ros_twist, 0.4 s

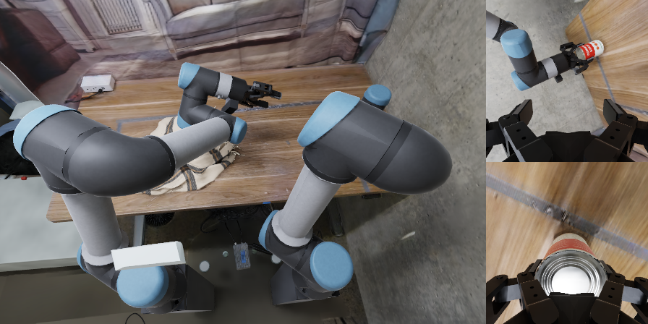R 462 -474 77, 1 -1 -100, -90 -43 0, 63. L 506 -152 320, -5 -92 -40, 38 35 -86, 85. Camera -86 -14 967, 49 -3 -87, -8 -100 -1

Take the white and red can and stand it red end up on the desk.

right_twist: {linear: {x: 0.000, y: 0.000, z: 0.000}, angular: {x: 0.00, y: 0.00, z: 0.00}}
right_gripper: {position: 0.023}
left_twist: {linear: {x: 0.000, y: 0.000, z: 0.000}, angular: {x: 0.00, y: 0.00, z: 0.00}}
left_gripper: {position: 0.085}
